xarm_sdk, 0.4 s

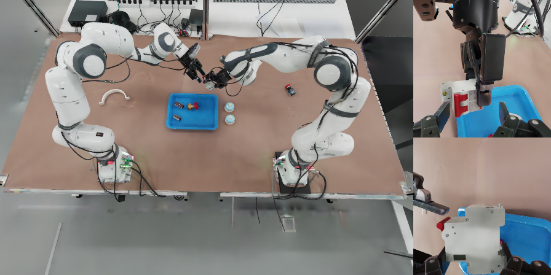R 427 -19 165, -1 70 -71, 1 -71 -71, 65. L 449 22 204, -37 -65 -66, -93 25 27, 65. Camera -313 -11 1170, 37 0 -93, 2 -100 1
right.set_servo_cartesian([426.8, -19.2, 164.7, -135.2, -0.1, 1.0])
right.set_gripper_position(658)
left.set_servo_cartesian([448.8, 21.6, 203.8, 157.6, -44.3, -89.1])
left.set_gripper_position(661)

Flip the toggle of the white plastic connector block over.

right.set_servo_cartesian([427.5, -18.8, 165.5, -135.1, -0.1, 1.0])
right.set_gripper_position(250)
left.set_servo_cartesian([449.3, 18.1, 202.6, 157.8, -44.8, -89.0])
left.set_gripper_position(664)
